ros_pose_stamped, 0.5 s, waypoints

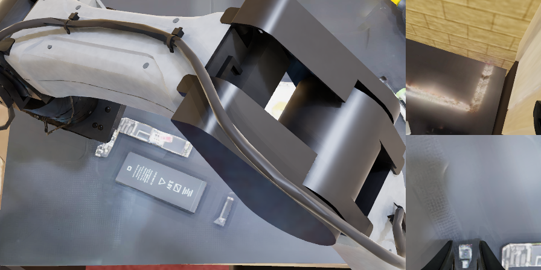R 342 13 16, 20 -21 -96, -66 -75 3, 19. L 273 279 292, 81 1 -59, 3 -100 2, 98. Camera 32 -5 700, 33 -12 -94, -32 -95 1
right_pose: {position: {x: 0.3422, y: 0.0125, z: 0.0161}, orientation: {x: 0.927, y: -0.346, z: 0.131, w: 0.063}}
right_gripper: {position: 0.0194}
left_pose: {position: {x: 0.2734, y: 0.2794, z: 0.2922}, orientation: {x: 0.890, y: 0.018, z: 0.455, w: 0.004}}
left_gripper: {position: 0.0982}

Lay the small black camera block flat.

right_pose: {position: {x: 0.3478, y: 0.0172, z: 0.0536}, orientation: {x: 0.923, y: -0.352, z: 0.153, w: 0.021}}
left_pose: {position: {x: 0.2735, y: 0.2794, z: 0.2922}, orientation: {x: 0.890, y: 0.017, z: 0.456, w: 0.004}}
